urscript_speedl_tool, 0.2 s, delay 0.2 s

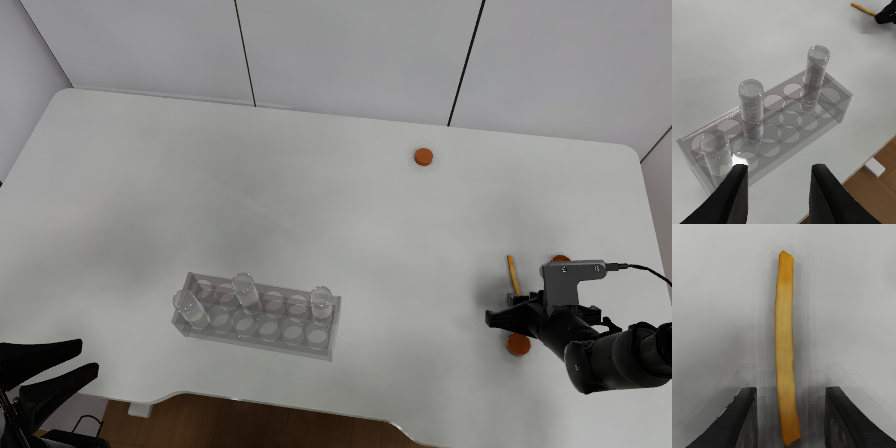R 303 736 279, -3 77 64, 100 0 4, 29. L -254 476 116, 65 51 56, 66 -2 -75, 25. Camera 749, 0 87 50, 100 0 0

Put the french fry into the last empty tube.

speedl(in_tool([0.000, 0.000, 0.000, 0.00, 0.00, 0.00]), a=5) # right
rq_move(247) # right
speedl(in_tool([0.000, 0.000, 0.000, 0.00, 0.00, 0.00]), a=5) # left
rq_move(188) # left
